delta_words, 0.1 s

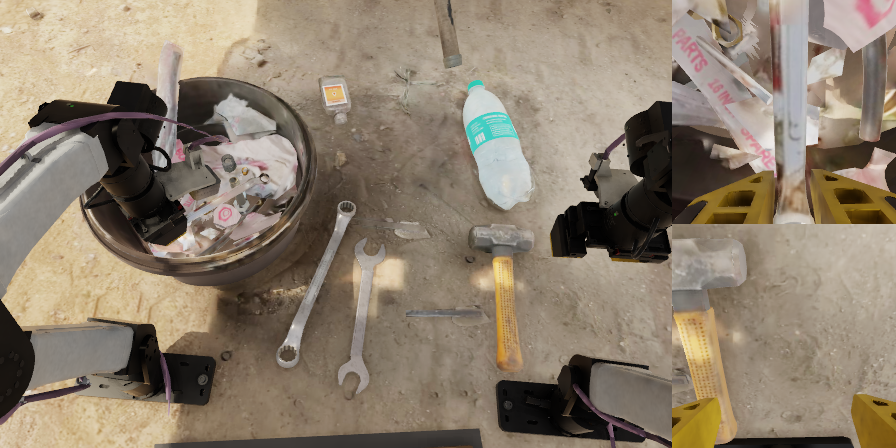R 355 604 282, 0 100 7, 100 1 -8, 68. L -259 626 336, 2 100 6, 63 3 -77, 18. Camera 734, 0 88 48, 100 1 0

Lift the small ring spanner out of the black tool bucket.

R tipaway 0 L right 4 up 28 near 2 tipaway 2 cw 1 tipright 5 close 18
